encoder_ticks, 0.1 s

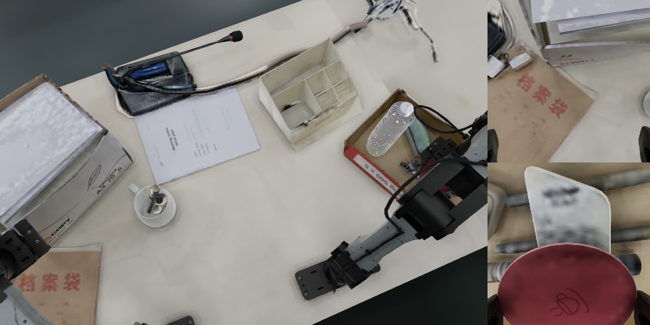R joints -70 112 84 -66 -1 0, 123 -554 71, -1 7 -100, -94 -35 -2, 91. L joints 32 78 97 -85 6 12, 242 365 307, 41 14 -90, 33 -94 1, 95. Camera 8 9 1082, 30 -11 -95, -36 -93 0
1256,3321,3001,1299,2036,2043,91,2417,2934,3154,1085,2115,2184,95

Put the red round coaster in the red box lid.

1252,3306,3004,1319,2048,2050,86,2417,2934,3154,1085,2115,2184,96
